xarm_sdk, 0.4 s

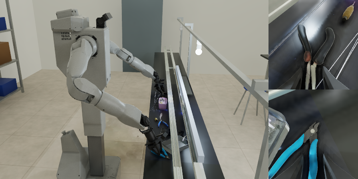R 544 -557 24, 51 -25 -83, -43 -90 0, 33. L 593 534 14, 41 -67 -62, -86 -52 0, 33. Base. Head 0 57. Camera 489 -1790 880, -8 94 -34, 100 8 0
right.set_servo_cartesian([543.6, -557.4, 23.7, 179.8, -34.3, -25.5])
right.set_gripper_position(314)
left.set_servo_cartesian([593.5, 534.3, 13.6, -180.0, -51.7, -58.9])
left.set_gripper_position(312)
base.move(0.0, 0.0, 0.0)
head.move(0.0, 57.3)

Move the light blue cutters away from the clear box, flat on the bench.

right.set_servo_cartesian([543.3, -556.8, 16.4, 179.8, -34.3, -25.5])
right.set_gripper_position(321)
left.set_servo_cartesian([593.3, 534.3, 13.5, -179.7, -51.7, -59.1])
left.set_gripper_position(323)
base.move(-0.1, -0.1, 0.0)
